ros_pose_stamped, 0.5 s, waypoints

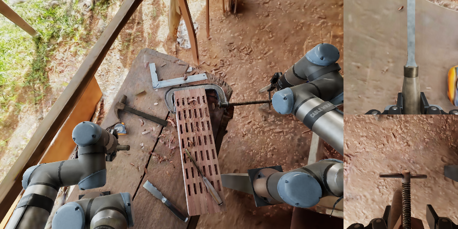R 398 -471 117, 0 0 -100, -100 5 0, 50. L 252 276 68, 0 0 -100, 99 -16 0, 25. Camera 113 40 897, 30 -4 -95, -13 -99 0
right_pose: {position: {x: 0.3982, y: -0.4714, z: 0.1172}, orientation: {x: 0.689, y: -0.725, z: 0.001, w: 0.001}}
right_gripper: {position: 0.0505}
left_pose: {position: {x: 0.2525, y: 0.2764, z: 0.0682}, orientation: {x: -0.762, y: -0.647, z: 0.000, w: 0.000}}
left_gripper: {position: 0.0253}

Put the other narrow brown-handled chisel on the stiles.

right_pose: {position: {x: 0.3981, y: -0.4713, z: 0.1170}, orientation: {x: 0.689, y: -0.724, z: 0.001, w: 0.001}}
right_gripper: {position: 0.0503}
left_pose: {position: {x: 0.2114, y: 0.1104, z: 0.1093}, orientation: {x: -0.910, y: -0.414, z: 0.001, w: 0.000}}
left_gripper: {position: 0.0000}
